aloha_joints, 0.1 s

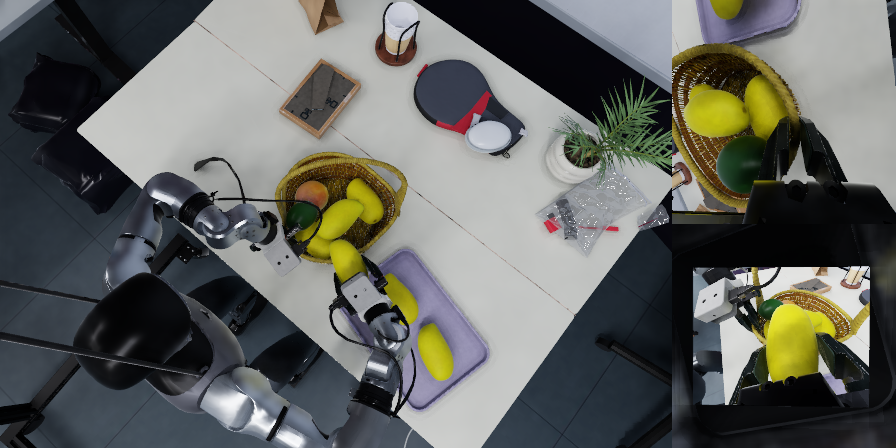R joints -35 -84 35 -4 55 -11 47, 291 -125 156, 34 85 -40, 94 -28 22, 57. L joints -72 43 -61 -33 -4 66 -57, 261 2 74, 22 -39 -89, -91 24 -33, 11. Camera 146 -216 1075, 20 18 -96, 65 -76 0
[-1.252, 0.742, -1.060, -0.572, -0.076, 1.156, -0.990, 0.13, -0.607, -1.468, 0.618, -0.076, 0.963, -0.196, 0.814, 0.70]

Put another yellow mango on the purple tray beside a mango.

[-1.252, 0.742, -1.060, -0.572, -0.076, 1.156, -0.990, 0.00, -0.438, -1.577, 0.589, -0.106, 0.819, -0.445, 0.701, 0.21]
